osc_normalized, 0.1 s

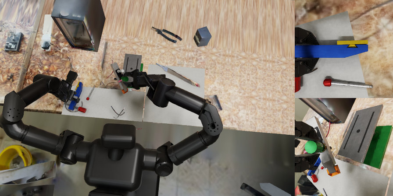R 422 30 235, 21 66 -72, -91 -14 -39, 29. L 315 365 19, 2 0 -100, -19 -98 -1, 26. Camera -20 -146 1445, 28 3 -96, 13 -99 0

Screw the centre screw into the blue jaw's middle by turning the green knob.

[-0.004, 0.002, -0.002, 0.000, 0.000, 0.000, 1.00, 0.000, 0.000, 0.000, 0.000, 0.000, 0.000, 1.00]
